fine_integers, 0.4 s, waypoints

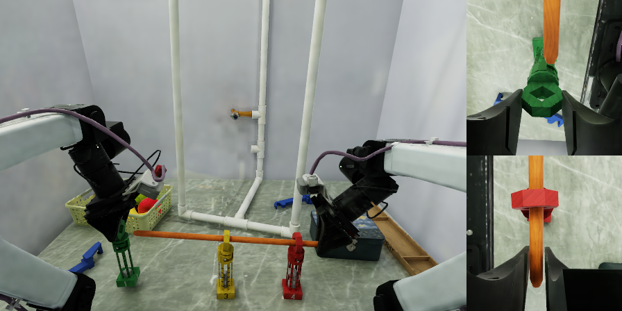R 147 -188 136, -1 70 -71, 100 2 1, 12. L 143 258 173, 4 -34 -94, -100 -4 -3, 38. Camera -321 -11 520, 94 3 -35, 3 -100 0
14669,-18831,13640,-17438,-17869,-7194,1222,14324,25757,17256,20781,-20154,4012,3785

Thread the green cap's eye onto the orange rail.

14650,-18824,13618,-17435,-17858,-7185,0,13683,24720,17207,20412,-19810,3922,0
